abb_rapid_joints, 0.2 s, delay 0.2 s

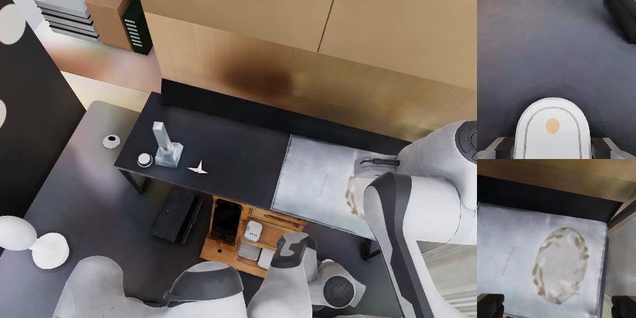R joints -1 -52 1 -152 0 114 45, 330 -313 433, 23 -1 -97, -2 -100 0, 78. L joints -97 43 23 -120 4 172 -12, 189 -263 16, 30 -14 -94, -46 -89 -2, 48. Camera 8 6 1133, 43 2 -90, 8 -100 1
T_ROB_R: MoveAbsJ [-1.1,-52.0,0.6,-152.5,0.2,114.2,45.3], vmax, fine, tool0;
T_ROB_R: g_MoveTo 77.9;
T_ROB_L: MoveAbsJ [-97.4,43.1,23.2,-120.3,3.6,172.0,-12.4], vmax, fine, tool0;
T_ROB_L: g_MoveTo 48.5;

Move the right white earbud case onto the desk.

T_ROB_L: MoveAbsJ [-96.8,43.3,22.9,-119.0,3.2,171.6,-12.7], vmax, fine, tool0;
T_ROB_L: g_MoveTo 43.9;
